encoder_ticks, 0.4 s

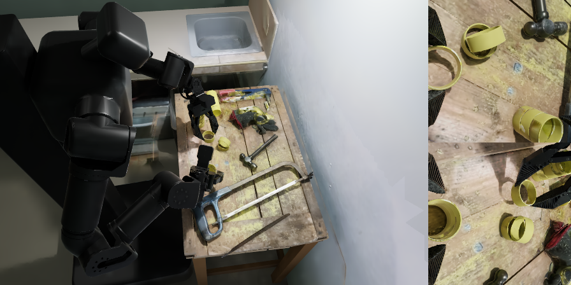R joints 22 -31 16 -138 14 48 50, 278 -82 61, 27 62 -74, 91 -42 -2, 63. L joints 2 40 -31 -135 -12 66 -49, 307 97 36, 19 -48 -86, -92 -39 2, 51. Camera 185 -662 1086, 11 57 -82, 98 -19 0
2303,1695,2233,480,2210,2591,2613,63,2072,2500,1696,515,1917,2801,1493,51

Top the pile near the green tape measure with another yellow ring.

2317,1762,2283,451,2252,2581,2505,63,2132,2574,1851,351,1934,2905,1402,43
